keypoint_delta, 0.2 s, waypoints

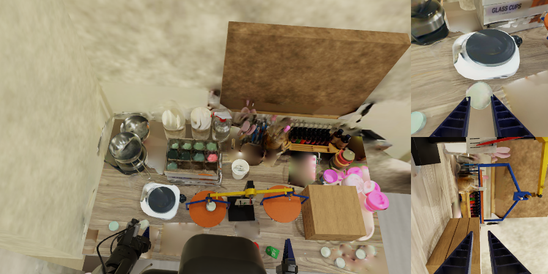R 330 1174 201, 5 0 100, 0 -100 0, 24. L -208 1219 265, 24 57 79, 95 2 -31, 31. Camera 1301, 2 88 48, 100 -2 0

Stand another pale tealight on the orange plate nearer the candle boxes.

R500500500500504500500495500 L521488503504501494529501494
